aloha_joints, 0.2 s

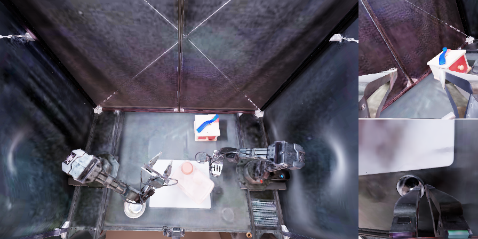R joints -17 -4 53 18 42 -20, 23 -233 22, -21 4 -98, 96 -18 -21, 5. L joints -26 12 32 94 90 -108, 35 62 247, 85 -53 5, -46 -78 -43, 62. Camera -164 3 1142, 42 -1 -91, 1 -100 1
[-0.461, 0.202, 0.559, 1.641, 1.568, -1.879, 0.98, -0.294, -0.068, 0.922, 0.309, 0.741, -0.341, 0.08]

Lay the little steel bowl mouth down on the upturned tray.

[-0.461, 0.202, 0.559, 1.641, 1.568, -1.879, 0.99, -0.294, -0.077, 0.918, 0.306, 0.751, -0.335, 0.00]
